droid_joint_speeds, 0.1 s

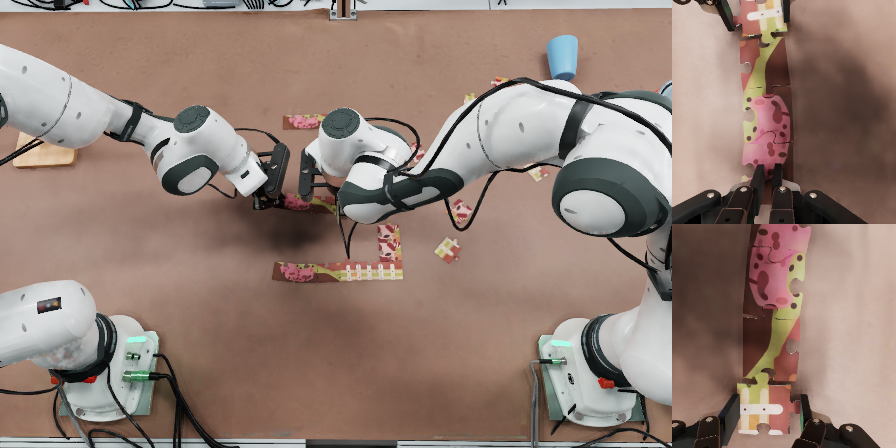R joints 39 40 18 -104 -17 140 -22, 356 8 14, -1 -1 -100, 100 -2 -1, 54. L joints 16 36 -46 -141 34 170 44, 368 168 16, -5 -36 -93, -98 18 -1, 12. Camera -87 6 1038, 35 2 -94, 1 -100 -2

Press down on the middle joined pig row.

[0.00, 0.00, 0.00, -0.01, 0.00, 0.01, 0.00, 0.52, 0.00, 0.00, 0.00, 0.00, 0.00, 0.00, 0.00, 0.86]
